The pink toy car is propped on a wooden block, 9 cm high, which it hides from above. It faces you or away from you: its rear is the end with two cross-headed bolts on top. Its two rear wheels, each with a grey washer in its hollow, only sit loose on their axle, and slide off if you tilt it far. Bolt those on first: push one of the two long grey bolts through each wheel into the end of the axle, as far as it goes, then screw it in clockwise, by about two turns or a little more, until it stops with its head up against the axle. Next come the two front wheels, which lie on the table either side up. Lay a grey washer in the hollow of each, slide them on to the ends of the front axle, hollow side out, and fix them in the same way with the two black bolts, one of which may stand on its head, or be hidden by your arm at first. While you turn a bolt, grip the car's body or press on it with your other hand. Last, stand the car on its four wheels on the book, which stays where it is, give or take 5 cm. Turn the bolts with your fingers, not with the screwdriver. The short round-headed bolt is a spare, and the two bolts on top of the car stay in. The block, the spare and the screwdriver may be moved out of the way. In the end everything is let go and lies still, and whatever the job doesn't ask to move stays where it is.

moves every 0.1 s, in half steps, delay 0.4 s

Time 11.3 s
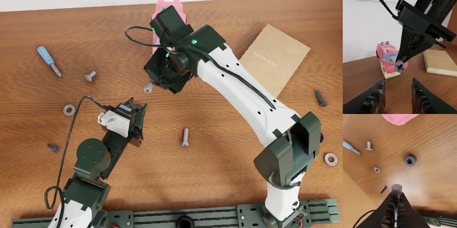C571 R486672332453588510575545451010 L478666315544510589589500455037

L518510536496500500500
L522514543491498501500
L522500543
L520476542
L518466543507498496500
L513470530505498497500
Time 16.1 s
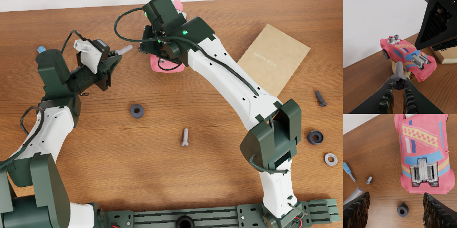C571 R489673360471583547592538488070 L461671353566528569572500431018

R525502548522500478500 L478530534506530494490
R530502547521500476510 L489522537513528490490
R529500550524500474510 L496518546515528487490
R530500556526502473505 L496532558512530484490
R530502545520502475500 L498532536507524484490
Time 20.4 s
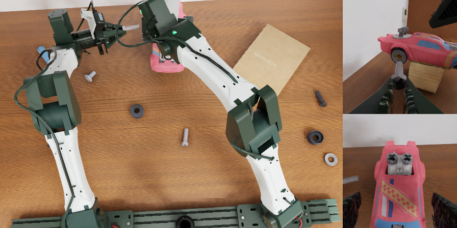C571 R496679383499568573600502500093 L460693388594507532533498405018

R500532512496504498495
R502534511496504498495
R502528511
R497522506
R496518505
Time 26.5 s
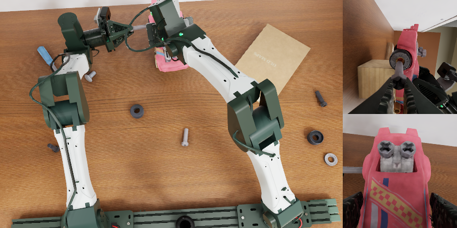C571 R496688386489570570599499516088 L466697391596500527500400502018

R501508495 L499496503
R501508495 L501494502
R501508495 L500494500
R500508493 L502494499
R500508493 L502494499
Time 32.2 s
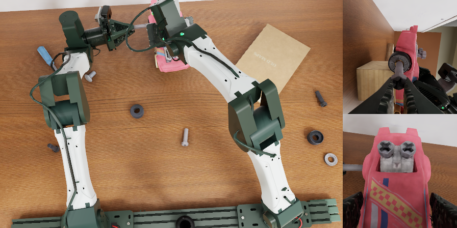C571 R496688386488570570598499518088 L467696392596501528501400500018

R502508496 L508502498
R502508496 L506498499
R502508496 L506498499
R502508496 L509498499
R502508496 L513498499
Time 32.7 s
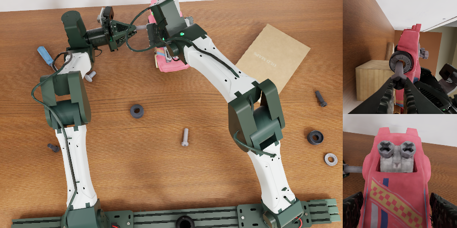C571 R496688386488570570598499518088 L468697392596501527501400503018

R502508496 L518498499
R502508496 L521498500
R502508496 L521500500
R502508496 L511502498
R502508496 L502502499
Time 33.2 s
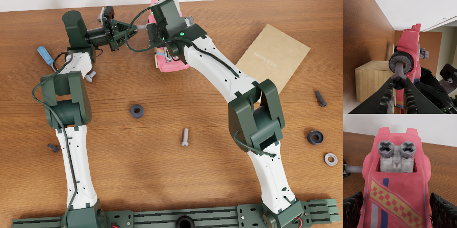C571 R496688386488570570598499518088 L469697392596501527501400502018

R502508496
R502508496
R502508496
R502508496
R502508496
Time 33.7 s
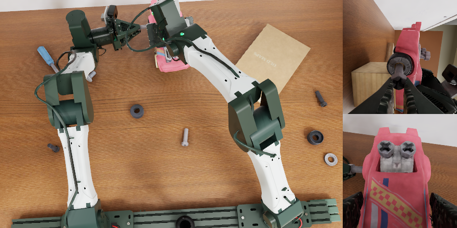C571 R496688386488570570598499518088 L472697392596502527501400501018

R502508496
R502508496
R502508496
R502508496
R502508496
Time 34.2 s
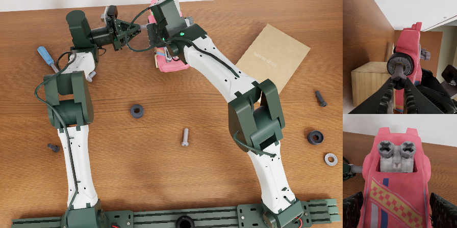C571 R496688386488571570598499518088 L472697392596501527501400502018

R502508496 L504502500500500500509
R502508496 L508500502
R502508496 L514500504
R502508496 L518500503
R502508496 L524500505
R502508496 L526500506
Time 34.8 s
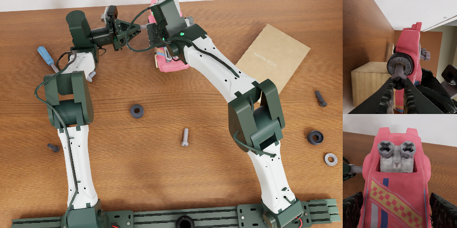C571 R496688386488571570598499518088 L472697392596501527501400502018

R502508496 L524500505
R502508496 L522500506
R502508496 L520500507
R502508496 L520500507
R502508496 L517502506499504498500
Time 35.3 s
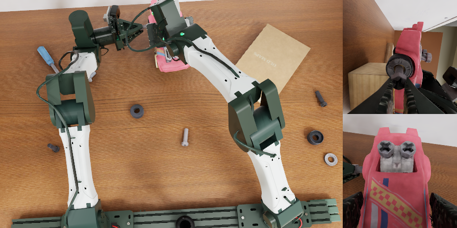C571 R496688386488571570598499518088 L474697393596502527501400503018

R502508496 L515502505495508499500
R502508496 L511502507492512498500
R502508496 L511500507495514499500
R502508496 L510502506496514498500
R502508496 L510502506497514499500
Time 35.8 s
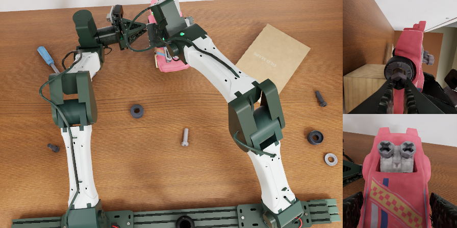C571 R496688386488571570598499518088 L477697393596502527501400504018

R502508496 L509502504500510500500
R502508496 L509502504509506499500
R502508496 L509502504556504509500
R501508495 L509504504593504518500
R501508495 L507502505629504523500
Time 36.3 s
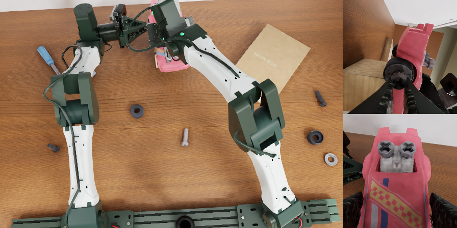C571 R496688386488570570598499518088 L477696394598502520499401516018

R502508496 L507500505651504526500
R501508495 L507500505659504528500
R501508495 L506500503660504530500
R501508495 L506500503665504530500
R501508495 L507496505668504530500
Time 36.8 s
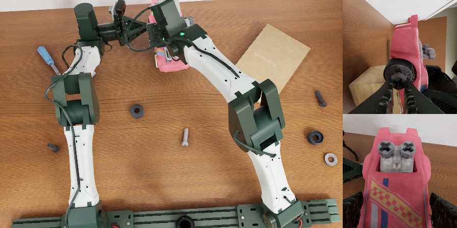C571 R496688386488570570598499517088 L477697394598502518506403475019

R501508495 L507494505668504530500
R502508496 L505494504669504529500
R502508496 L506492503669506529500
R501508497 L505494501668506530500
R501508497 L507494500668506530500
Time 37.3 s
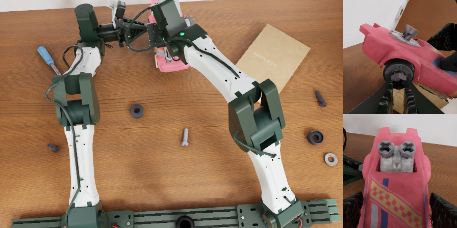C571 R496688386488570570598499517088 L478698393598502518518464408019

R501508497 L506492499668508530500
R501508497 L508492498666510531500
R501508497 L507492496666510531500
R501508497 L509490495626510522500
R501508497 L508494493579510512500
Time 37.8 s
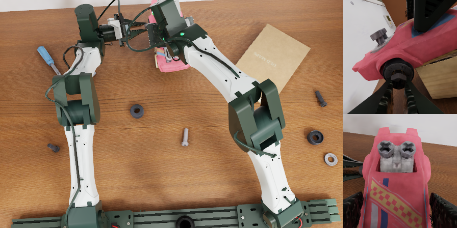C571 R496688386488571570598499518088 L477698394598503520515558420019

R500508496 L507496492540508505516
R501508497 L508496491522508501516
R501508497 L499500494510506501509
R501508497 L489502497
R501508497 L480496502509500499500
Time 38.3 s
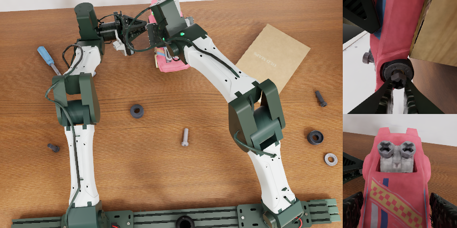C571 R496688386488571570598499518088 L477698395598503521500598482022

R501508497 L474488508512498500500
R501508497 L481490507
R501508497 L483496503453498490500
R501508497 L482492506416496482500
R501508497 L482492506378496476500
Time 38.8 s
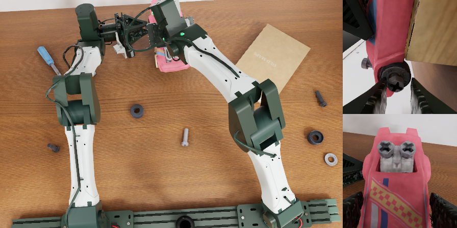C571 R496688386488571570598499518088 L478698394598503519499599490034

R501508497 L482494506357496472500
R501508497 L482488506353496469500
R501508497 L483484507350494469500
R501508497 L485486506345496467500
R501508497 L484490505342496466500
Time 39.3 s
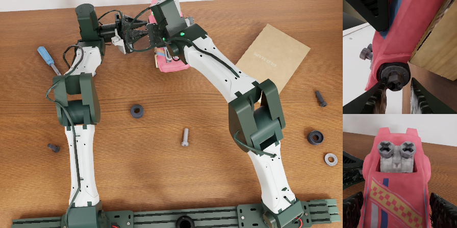C571 R496688386488571570598499518088 L478699394598503519507586450034

R501508497 L484492505340496467500
R501508497 L486498504336496468500
R501508497 L484498505340496467500
R501508497 L484492505346496469500
R501508497 L484492505343496468500
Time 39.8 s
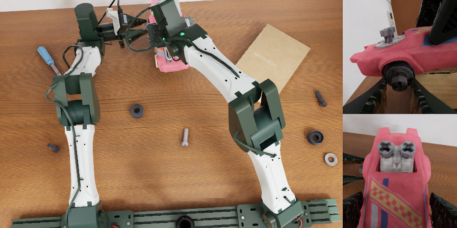C571 R496688386488571570598499518088 L478697394598502519518512402034

R501508497 L484494505343496468500
R501508497 L484492505343496468500
R501508497 L484492505343496468500
R501508497 L490490503388498477500
R501508497 L495492503432498486500
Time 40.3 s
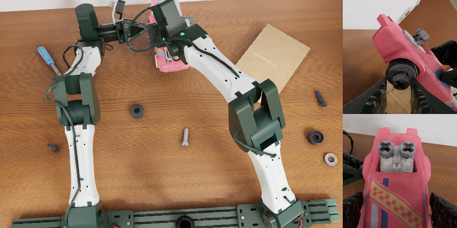C571 R496688386488571570598499518088 L478698394598502519513422438034

R501508497 L499490503468500493500
R501508497 L505490501486502496500
R501508497 L505492501495502499500
R501508497 L503492501
R501508497 L503490501
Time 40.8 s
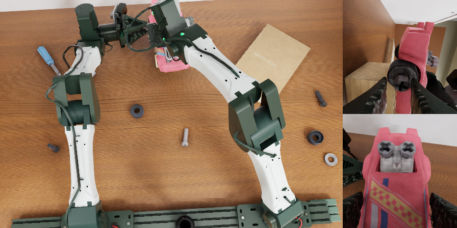C571 R496688386488571570598499518088 L478698394598502519501400507034

R501508497 L501490502
R501508497 L501490502
R501508497 L501490502
R501508497 L501490502
R501508497 L501490502
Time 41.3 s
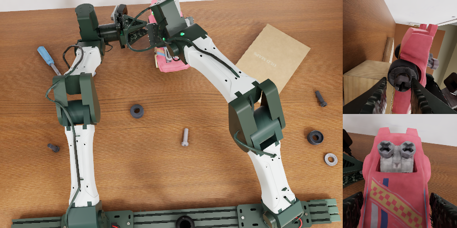C571 R496688386488571570598499518088 L478698394598502519500401512034

R501508497 L501490502
R501508497 L501490502
R501508497 L501490502
R501508497 L501492502
R501508497 L501496502
R501508497
R501508497
R501508497
R501508497
R501508497 L498502501531500505500
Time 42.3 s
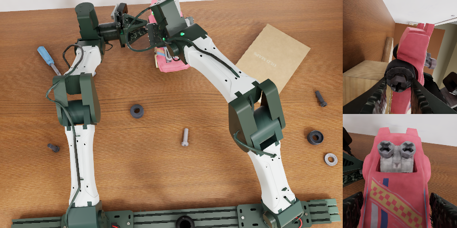C571 R496688386488571570598499518088 L478697394598502518500401511034

R501508497 L500502500563502510500
R501508497 L500502500590502515500
R501508497 L500506500601502518500
R501508497 L499510498609502520500
R501508497 L500508500614502522500
R501508497 L500506500587502515500
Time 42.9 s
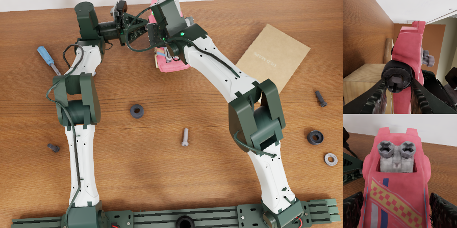C571 R496688386488571570598499518088 L478696394598501518502400495034

R501508497 L499502503559500510500
R501508497 L501506502529500506480
R501508497 L503510501514500504480
R501508497 L503506501513500502490
R501508497 L503506501510498501500
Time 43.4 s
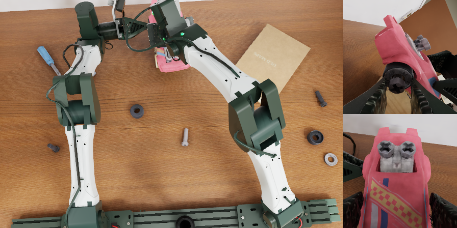C571 R496688386488571570598499518088 L478696394598502518512419442034

R501508497 L503506501549500509500
R501508497 L503506501585500516500
R501508497 L501506502619500522506
R501508497 L501504502637500525500
R501508497 L501504502647500526500
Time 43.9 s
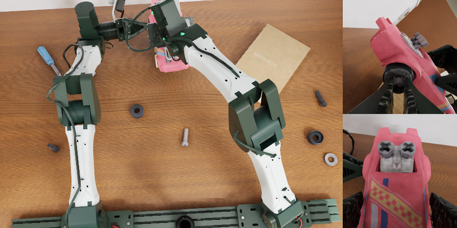C571 R496688386488571570598499518088 L478696394599501517513427433019

R501508497 L501504502651500526500
R501508497 L501506502652500528500
R500508496 L500506500650500529500
R500508496 L501504502652500528500
R501508497 L501504502655500528500
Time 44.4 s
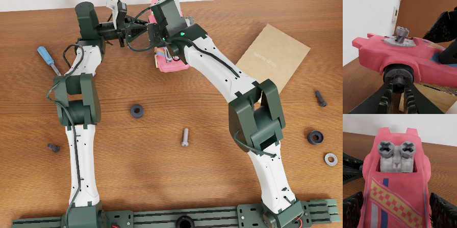C571 R496688386488571570598499517088 L478696394599502517517488402019

R501508497 L501504502654500527500
R501508497 L501504502654500527500
R501508497 L501506502652500528500
R500508496 L498506501652500528500
R501508497 L499504503613498520500
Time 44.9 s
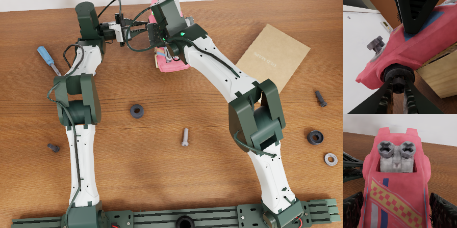C571 R496688386488571570598499517087 L478697394599502517510572431019

R501508497 L499502503570498513500
R501508497 L498504501534496506516
R501508497 L498504501516496504516
R500508496 L490506503505494501509
R501508497 L481506504501494502500
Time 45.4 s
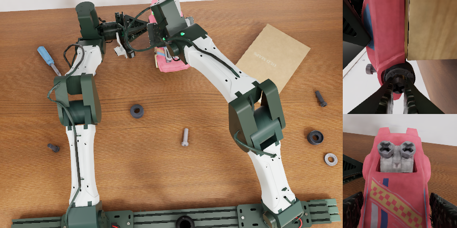C571 R496688386488571570599499517087 L479697394599502517496600508019

R501508497 L475502505498492501500
R501508497 L472502507498492501500
R501508497 L476498507500492500500
R500508496 L478498506456492491500
R501508497 L480500505408492484500
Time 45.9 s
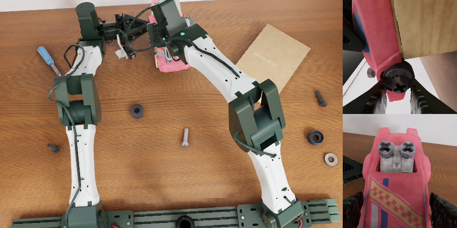C571 R496688386488571570599499517087 L479698394599502517495598519033

R501508497 L481506504366492476500
R500508496 L481502504353492474500
R500508496 L482496506347492471500
R501508497 L482494506344492470500
R501508497 L482494506340492470500
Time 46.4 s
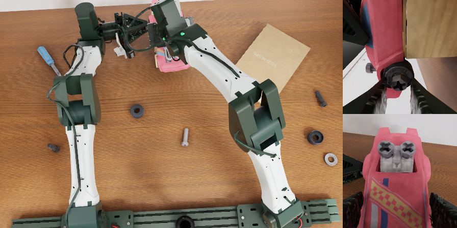C571 R496688386488571570599499517087 L478698394598502517498600497033

R500508496 L481500504334492469500
R501508497 L482498506337492469500
R501508497 L482496506337492469500
R501508497 L482498506337492469500
R501508497 L482496506337492469500
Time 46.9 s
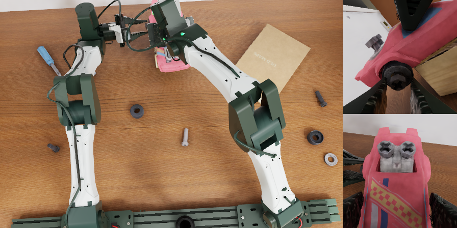C571 R496688386488571570599499517087 L478698394599502517512558420033

R501508497 L482496506337492469500
R501508497 L482496506337492469500
R501508497 L482496506339492468500
R501508497 L482494506339492468500
R501508497 L488498503379494478500
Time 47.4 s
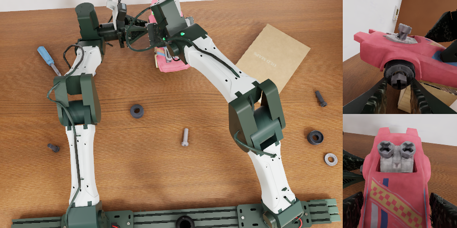C571 R496688386488571570599499517087 L478698394599502517516464408033

R501508497 L492504502421494488500
R501508497 L498502501462496494500
R501508497 L503496501486498499500
R501508497 L505494501493498500500
R501508497 L501492502
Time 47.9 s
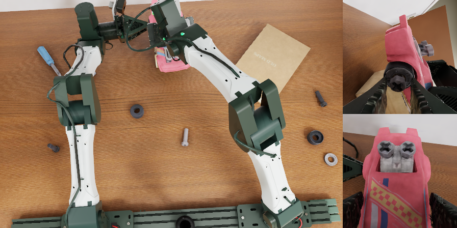C571 R496688386488571570599499517087 L478697394599501517506405470033

R501508497 L499488503
R501508497 L499490503
R501508497 L499490503
R501508497 L499490503
R501508497 L499490503
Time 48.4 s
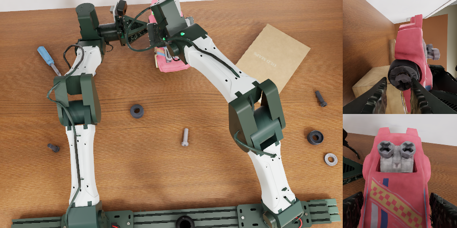C571 R496688386488571570599499517087 L478698394598502517505402482033

R501508497 L499492503
R501508497 L500492500
R501508497 L500490500
R501508497 L500488500
R501508497 L500486500
R501508497 L500488500
R501508497 L500488500
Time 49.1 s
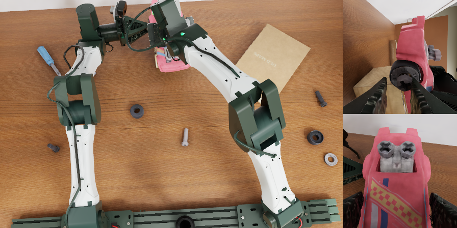C571 R496688386488571570599499517087 L478699394598502518505402483033

R501508497 L500494500
R501508497
R501508497
R501508497
R501508497 L503500501
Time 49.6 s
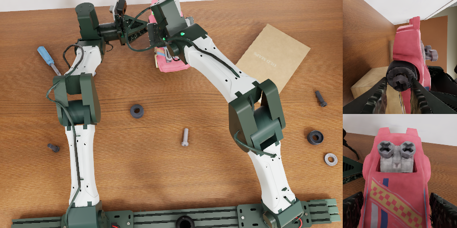C571 R496688386488571570599499517087 L478697394598502519505402482033

R501508497 L504498500502502499500
R501508497 L504498500502502499482
R501508497 L504502500500502500482
R501508497 L502506499497500499491
R501508497 L502506499
R501508497 L502506499543502507500
R501508497 L502506499585502516500
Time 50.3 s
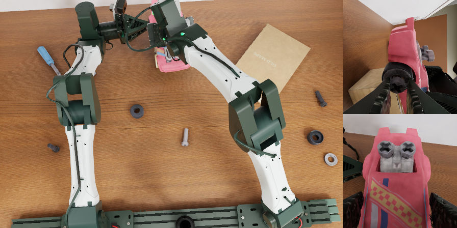C571 R496688386488571570599499517087 L478696395598502518505402480019

R501508497 L502506499624504523500
R500508496 L502506499645504527500
R501508497 L500504500655504528500
R501508497 L501504502660504530500
R501508497 L501504502662504529500
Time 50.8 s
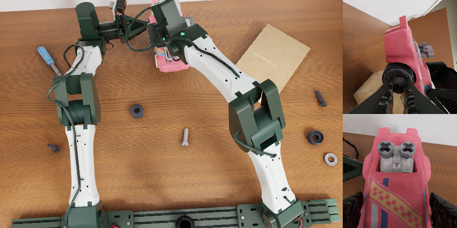C571 R496688386488571570599499517087 L479696394598501518509409460019

R501508497 L501502502664504528500
R501508497 L501502502664504528500
R501508497 L500508500660504530506
R501510497 L500510500662504529500
R499508498 L498506501665504530500
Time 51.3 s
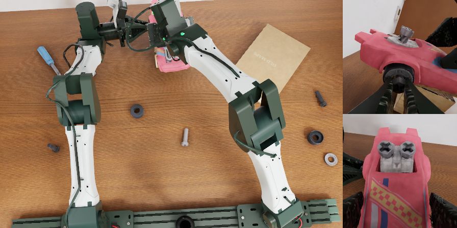C571 R496688386488571570599499517087 L479696394598502518518477404019

R501508497 L499508503662502529500
R501508497 L499508503662502529500
R499508498 L498508504662502529500
R499510498 L498506504662502529500
R499508498 L498506504619502522500
